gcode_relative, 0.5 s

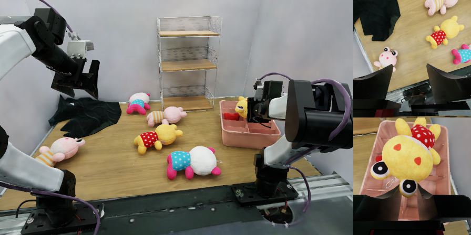R 294 -393 115, 88 -17 -45, -18 -98 2, 31. L 251 252 289, 66 -23 -72, -32 -95 0, 81. Camera -367 36 533, 86 -13 -50, -15 -99 0

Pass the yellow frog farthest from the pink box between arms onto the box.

T1 G91 G1 X0.3 Y0.2 Z0.2 A0.1 B0.1 C0.1 S0.0
T2 G91 G1 X0.0 Y0.0 Z0.0 A0.0 B0.0 C0.0 S81.5
